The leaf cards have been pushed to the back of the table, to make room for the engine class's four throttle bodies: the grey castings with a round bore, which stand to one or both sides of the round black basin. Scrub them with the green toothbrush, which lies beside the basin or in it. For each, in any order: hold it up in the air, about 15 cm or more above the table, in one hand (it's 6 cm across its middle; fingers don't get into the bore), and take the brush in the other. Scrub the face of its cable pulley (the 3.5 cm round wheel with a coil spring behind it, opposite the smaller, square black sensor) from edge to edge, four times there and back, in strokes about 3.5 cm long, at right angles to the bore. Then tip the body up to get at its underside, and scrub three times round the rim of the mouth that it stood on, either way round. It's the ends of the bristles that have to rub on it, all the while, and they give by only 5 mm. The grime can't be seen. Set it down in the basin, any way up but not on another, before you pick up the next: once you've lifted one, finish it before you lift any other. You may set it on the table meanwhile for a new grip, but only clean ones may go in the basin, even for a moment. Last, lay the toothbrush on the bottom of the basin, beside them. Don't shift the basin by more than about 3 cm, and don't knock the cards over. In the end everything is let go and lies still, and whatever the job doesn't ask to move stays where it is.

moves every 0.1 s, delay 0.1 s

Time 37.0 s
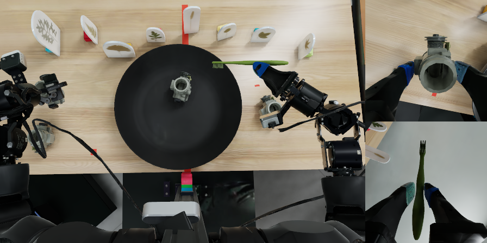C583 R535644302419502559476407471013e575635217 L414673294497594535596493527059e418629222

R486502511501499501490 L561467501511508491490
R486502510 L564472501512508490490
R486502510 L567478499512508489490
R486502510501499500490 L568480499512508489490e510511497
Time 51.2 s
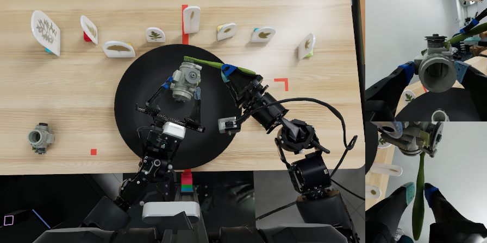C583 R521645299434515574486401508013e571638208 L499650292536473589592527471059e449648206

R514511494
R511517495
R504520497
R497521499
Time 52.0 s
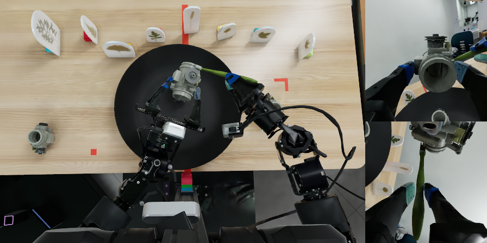C583 R521656298435516574485401509013e569639207 L499650292536473589592527471059e449648206

R483487506
R487481506
R495478504
R500477502
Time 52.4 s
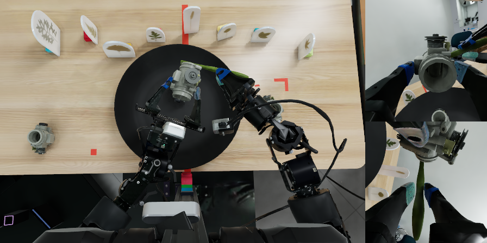C583 R516651299435517574485402509013e568640209 L499650292536473589592527471059e449648206

R508482499
R513485496
R516495494
R517502494e512490493
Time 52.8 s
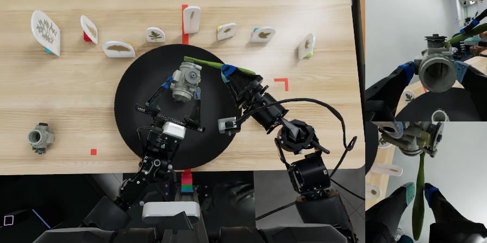C583 R520645298435515574486401508013e570638208 L499650292536473589592527471059e449648206

R514511495e508492494
R511517495
R503521497
R497521499
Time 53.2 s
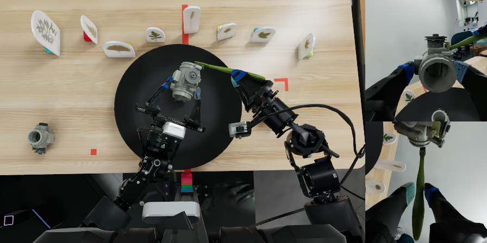C583 R525650297435515574485401507013e572637206 L499650292536473589592527471059e449648206

R489517502
R485512504
R481502506
R480495507
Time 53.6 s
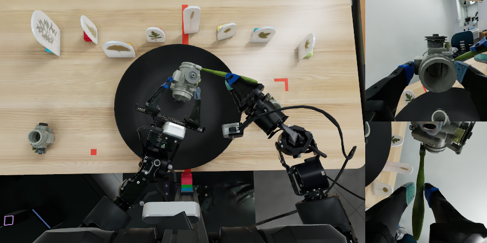C583 R521656298435516574485402509013e569639207 L499650293536473589592527471059e449648206

R483487507
R487482506
R494478504
R500478502
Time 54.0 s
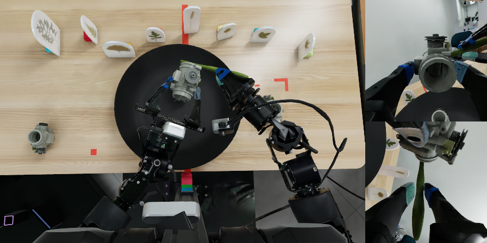C583 R516651299435517574485402510013e568640209 L499650293536473589592527471059e449648206

R508481499
R513484496
R516495494
R517503494
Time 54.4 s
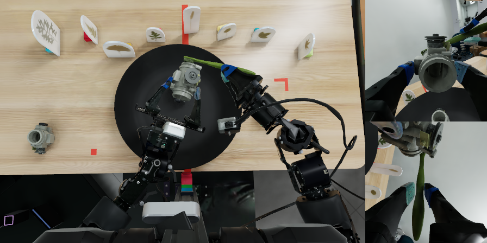C583 R520645298434515574486401508013e571638208 L499650293536473589592527471059e449648206

R515511495
R511516495
R504520497
R498521499
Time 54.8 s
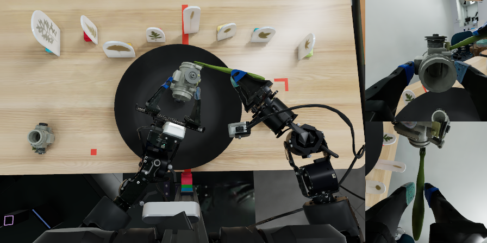C583 R525650297435515574485401507013e571637206 L499650293536473589592527471059e449648206

R489517502
R484513504
R481502506
R480496507
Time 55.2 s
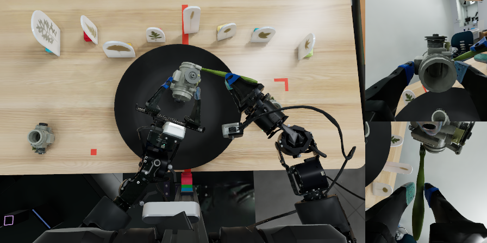C583 R521656298435516574485402509013e569639207 L499650293536473589592527471059e449648206

R483487506
R487481506
R494478504e506497507
R500477502e509495504
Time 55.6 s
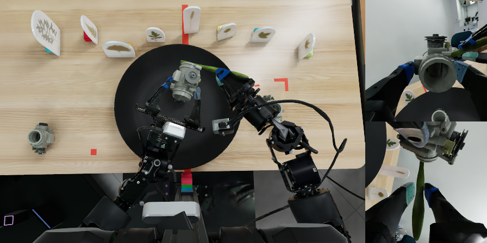C583 R516650300435516575486401509013e568640209 L499650293536473589592527471059e449648206

R508482498
R513485496
R515495495
R513501496
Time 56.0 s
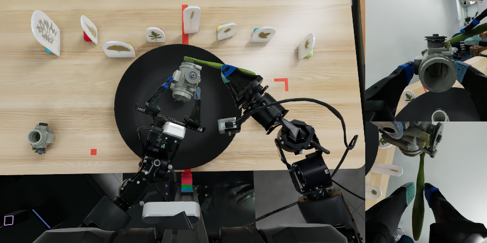C583 R520645298435515574486401508013e571638208 L499650293536473589592527471059e449648206

R511504496
R506503498
R504505498
R503506498
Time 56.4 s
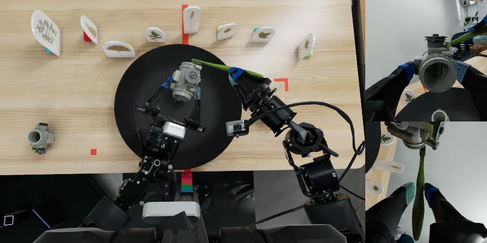C583 R523646297434515574486401508013e573636207 L499650293536473589592527471059e449648206

R504508498
R503508498
R503508498
R502506499
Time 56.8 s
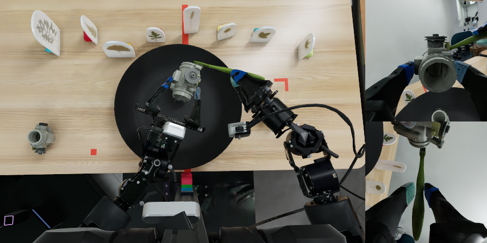C583 R525649297435515574486401508013e573636206 L499650293536473589592527471059e449648206

R501504499
hold
hold
hold
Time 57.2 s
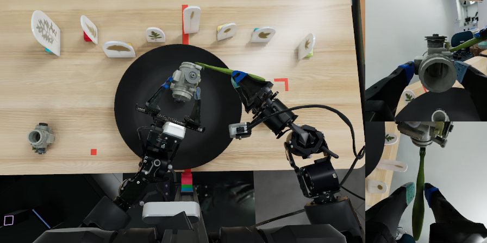C583 R525649297435515574486401508013e573636206 L499650293536473589592527471059e447647205

R502501506 L496503500494500503490
R504501512 L491505500488501506490
R506500518499500502490 L484506499482502509490
R506501519497499504490 L481507499478503510490
R505503513493498507490 L481505501477503509490
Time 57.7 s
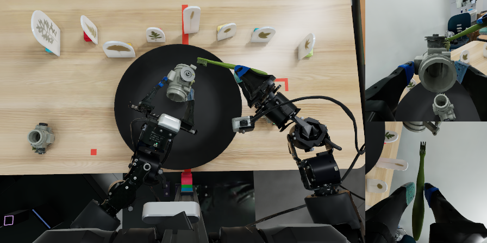C583 R527651302433516573488401510013e573637210 L494655293540502592588528461059e441645205

R503505507491497510490 L483504502477503510490
R502507501490496511490 L484503505477502510490
R502508499489495512490 L484502508478501510490
R500508496488494513490 L484504511477501511490
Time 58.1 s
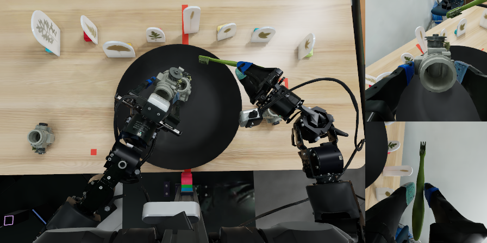C583 R528653302426515565502403525013e573637214 L487659294539542582583522449059e434642210

R500508494487494513490 L484507512476502511490
R499509491485494515490 L483510514476501511490
R499510490484494516490 L481516516474500512490
R498511488483493517490 L483528515472500512490
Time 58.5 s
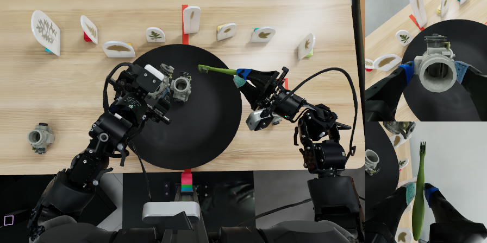C583 R527657297417511554518413546013e572638216 L480665297532575558580512441059e435642225

R497511486483492518490 L484535515472500512490
R497511487484493517490 L486550510475500511490
R498511488484494515490 L488559507480500508490
R498507492488495511490 L492559500489500505490
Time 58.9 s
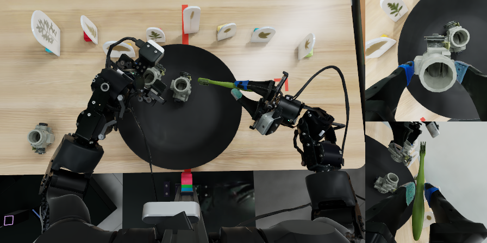C583 R526661291409502542531434568013e571638218 L476681303522593531579502438059e440640238

R499505495492497508490 L495553497496500502490
R499502498495498506490 L498541494
R498502498496498504490 L498534492496500501490
R498500500497499503490 L498524494497500501490
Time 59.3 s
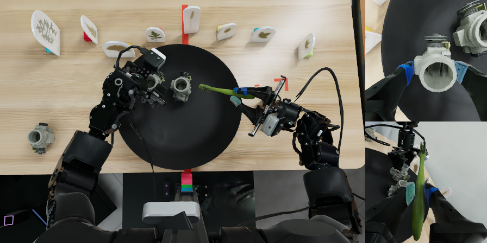C583 R526663288408498539533443575013e571639220 L474698303520593530579503439059e443641239

R499500500498499502490 L499518495
Re504497504 L499510496498500500515
R499499502e504497503 L499505496498500501515
R500500502 L499504496498501501512
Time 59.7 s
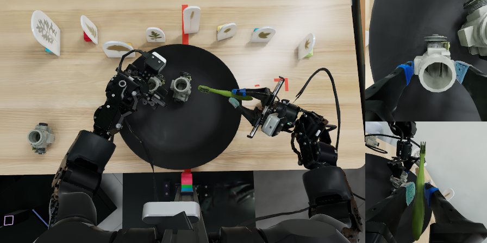C583 R525663287407496537533446577013e571639220 L475701304521593530579502438071e445641239

R500499503 L497505494497501501500
R500499503 L496505494497500501500
R500500502 L496506493497500501500
L496505494497500501500
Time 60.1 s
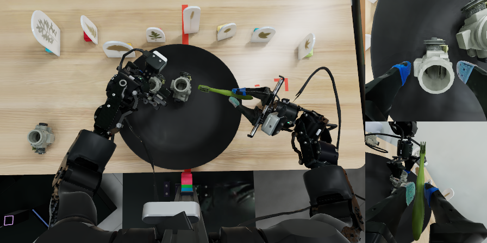C583 R525663288407496538533445577013e571638221 L475700304521593530579502438072e445641239

L497504496
L499503497
L499501498
hold
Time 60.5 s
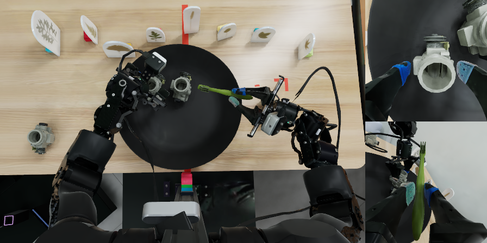C583 R525663288407496538533445577013e571638221 L475701303521594528579502438072e445641239

hold
hold
L500488500
L500475500
L498462502
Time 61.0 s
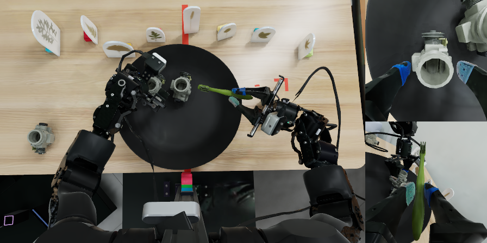C583 R525663288407496538533445577013e571638221 L474698302520594526578501438072e443641239

L496457501
L478462493503495499500
L461468486503491499500
L446484478501489500500
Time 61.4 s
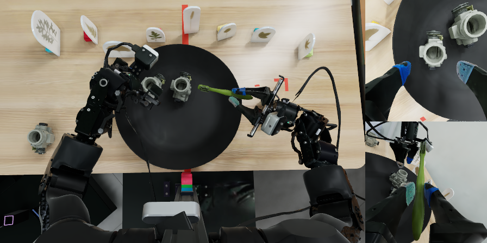C583 R525663288407496538533445577013e571638221 L466683299520594529582501443072e435639234

L444493476501488499500
L443500475500488500500
L443503476500488500500
L443505476500488500500e473476467
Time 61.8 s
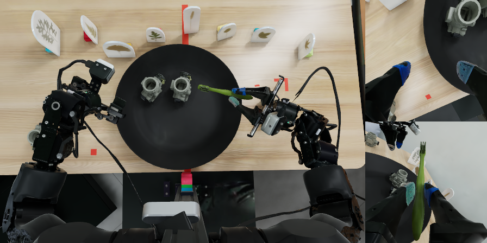C583 R525663288407496538533445577013e571638221 L443682288516593532591499458072e423633220

L442507475499488501500e477475470
L442508475499487501500
L441510474498487501500
L440510473498487502500
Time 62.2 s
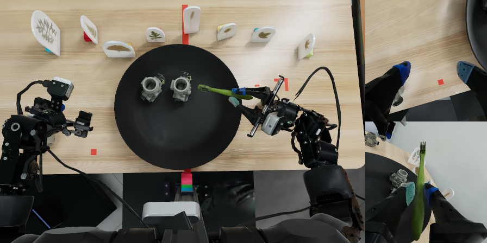C583 R525663288407496538533445577013e571638221 L421684278510593534596499473072e416625208

L440509473499487502500
L443509473499487501500
L446508474499487501500
L459506481499490501500
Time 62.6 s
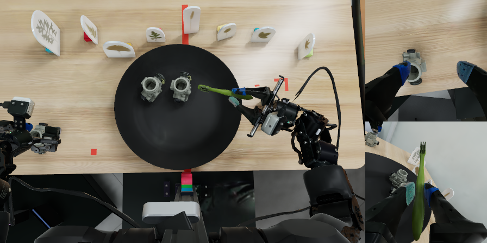C583 R525663288407496538533445577013e571638221 L399687268504594535600500490072e414620203

L471504487499493501500
L486501495501497501500
L494500498
hold
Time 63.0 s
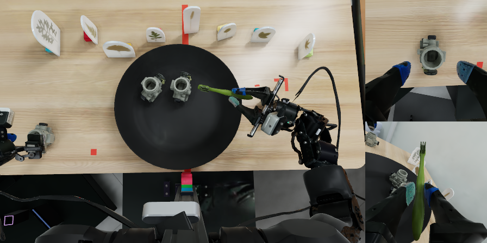C583 R525663288407496538533445577013e571638221 L393689264501594534600500496072e413619202

hold
hold
hold
hold
hold
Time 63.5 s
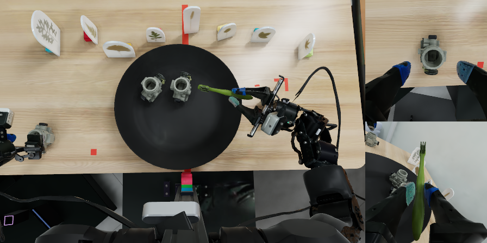C583 R525663288407496538533445577013e571638221 L392689264501594534600501496072e414620202

L502510501
L504520503500501499500
L505526502
L502526502
L501522502
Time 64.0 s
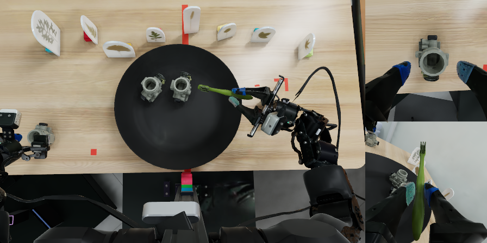C583 R525663288407496538533445577013e571638221 L393697265501594534600501495072e415623205

L502518501
L501512501
L501510501
L501505502500500500460
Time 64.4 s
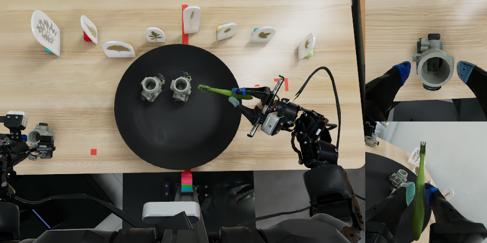C583 R525663288407496538533445577013e571638221 L393703264501594534600501495072e417627207

L501502502500500500460e498497503
L500500502500500500460e497497503
L501501501500500500460
L500500501500500500460
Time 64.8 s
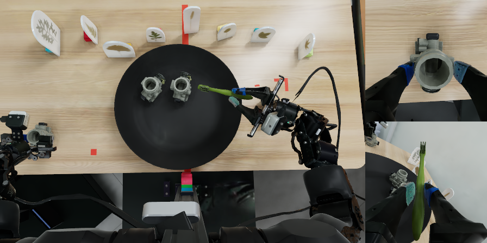C583 R525663288407496538533445577013e571638221 L393703265501594534600501495059e417627208

hold
hold
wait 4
R498501501499500501490 L501487500
R496502502 L501474500
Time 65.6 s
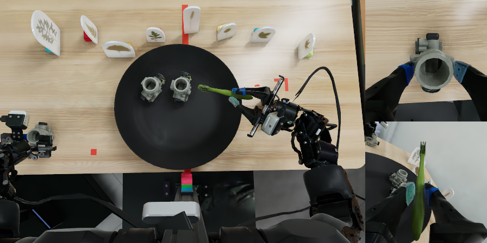C583 R526663288407496538533445577013e571639221 L394703264501595533600500496059e415624207

R494503503 L499453503
R491505503 L497438508503501501490
R488506504499499502490 L510437511510506502490
R486508505 L524444512516509502490
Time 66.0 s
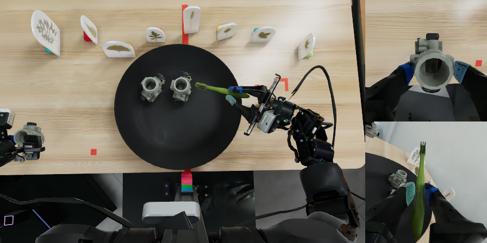C583 R523665290408495538534447577013e569640223 L393682265500593537600502495059e413616199

R484508507499499502490 L542454511522513500490
R483508507 L549459512526515500490
R484508507499499502490 L555466513528515498490
R485508506 L555471515529515498490
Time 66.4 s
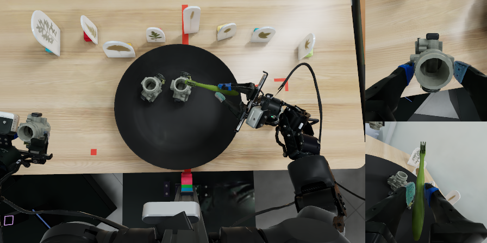C583 R516668293407493537535448578013e564642227 L411669268508577563597507478059e419615186

R485507506498499501490e493501512 L556475514530515498490
R485507505e493500512 L558478512529515498490e517508486
R486507505499499501490 L559478512529515497490e513508492
R486507505498499502490 L558478512530515497490
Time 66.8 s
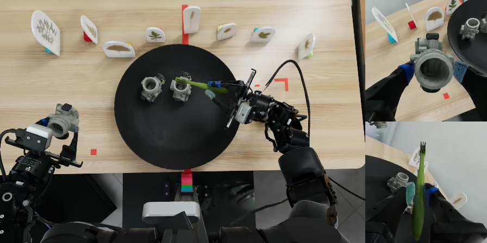C583 R510671295407493537535450579013e561642231 L432662273524548584590520462059e428621180

R487506504 L557480510529514496490
R487505504499500501490 L556479511530514496490
R488504503 L554480510530514496490
R488504503499499501490 L554480508529514496490
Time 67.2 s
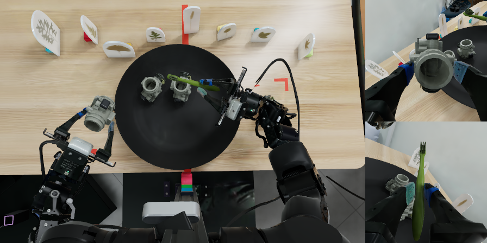C583 R505672297407491537536453580013e556643235 L455658276544514589581535454059e433629182

R490503502 L553480508529514497490
R491501501498499501490 L553480508530514497490
R493499498 L552481508530514496490
R494498497 L553481506529514496490
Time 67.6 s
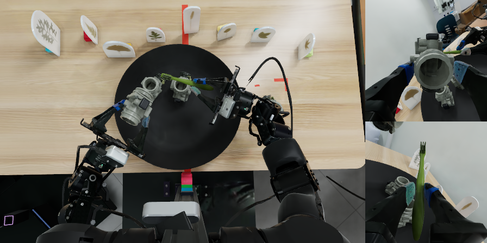C583 R502673298407492536536454581013e555643235 L477654280562481576572553455059e439639192

R499493493 L547483506526513497490
R504492489 L541484505524512497490
R506492490 L530487505519508498490
R504493492 L522489504514506498490
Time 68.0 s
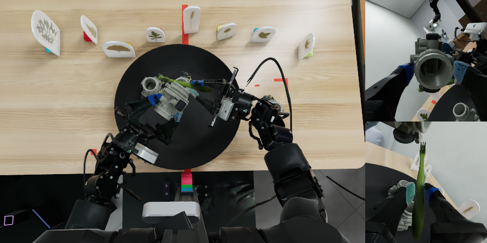C583 R502670294407491535535454582013e557644232 L495650282573461556565566461059e445646204

R502496496 L510492501508503498490
R501500498 L502492501504501497490
L499492500502500498490
L499492500503500498490
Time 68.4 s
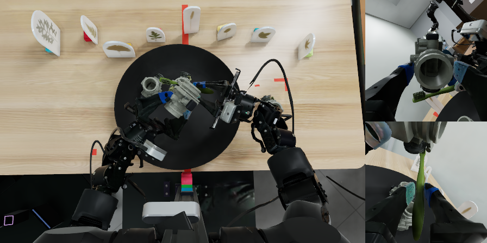C583 R502669294407491535535454581013e558644230 L498650283575458552564567462059e447648209

L499491500503500497490
L499492500503500497490
L499494501
L499496500
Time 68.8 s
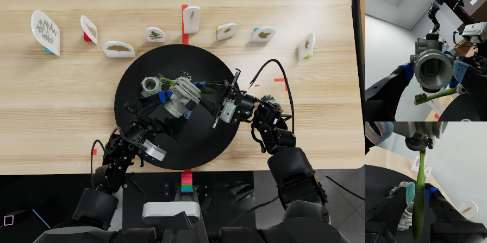C583 R502669294407491535535454582013e558644230 L498649283574456551565567463059e447648209

L499497500
L500498500
hold
hold
